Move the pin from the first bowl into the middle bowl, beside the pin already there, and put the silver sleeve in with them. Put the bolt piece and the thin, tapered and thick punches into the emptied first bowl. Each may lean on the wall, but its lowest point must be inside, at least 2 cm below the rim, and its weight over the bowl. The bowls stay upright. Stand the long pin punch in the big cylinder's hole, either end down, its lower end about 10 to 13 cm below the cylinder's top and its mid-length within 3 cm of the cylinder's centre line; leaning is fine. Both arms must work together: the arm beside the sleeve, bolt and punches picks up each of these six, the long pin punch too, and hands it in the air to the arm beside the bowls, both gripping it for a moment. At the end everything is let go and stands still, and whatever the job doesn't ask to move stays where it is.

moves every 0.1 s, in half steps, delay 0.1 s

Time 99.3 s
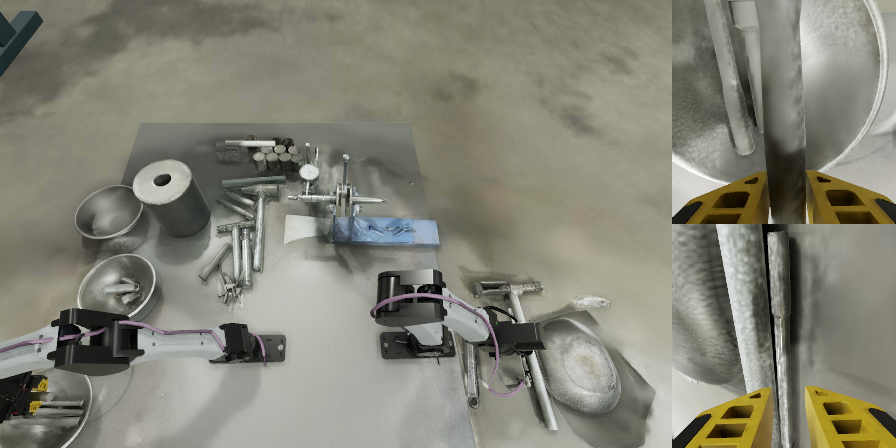C559 R630738295564576504424565499018 L347717263505600504498496600018

R525512501500496494500 L492586500497498510490
R525510501498496491500 L484572498495498517490
R518506503500496494500 L476544495494498521490
R512502503500496494500 L473522494494498523490
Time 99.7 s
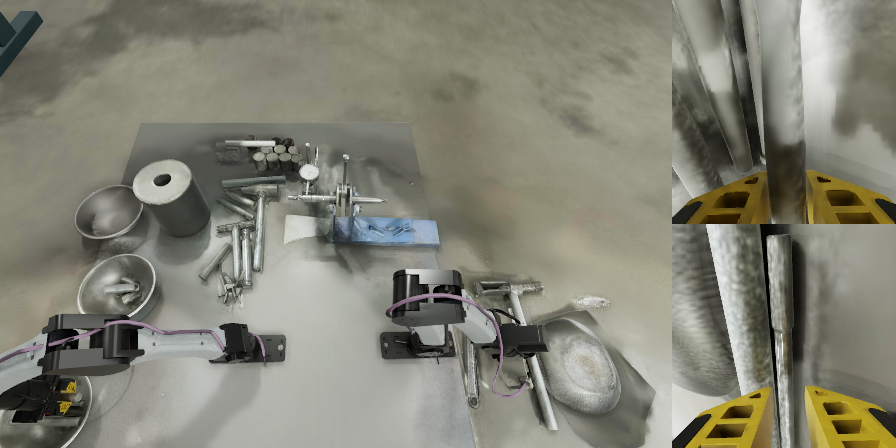C559 R633741295565576504424565499018 L350737264511599506498494600018

R505500504499496496500 L473506492494498521490
R503500503 L481504495495498517490
R501502502 L487496496496498513490
R501502502 L488494499497498512490
